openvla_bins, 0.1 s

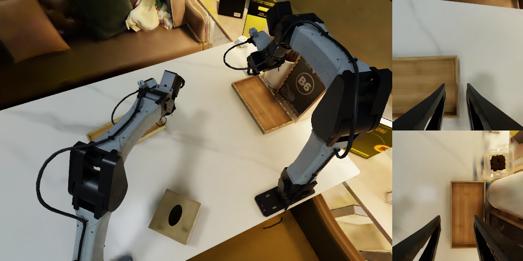R 215 -220 732, -15 13 98, 91 -36 18, 54. L -155 -86 774, -34 -7 94, 84 -47 27, 35. Camera 710, 0 -48 -88

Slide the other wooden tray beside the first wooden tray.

128 128 128 128 128 128 140 128 128 128 128 128 128 93
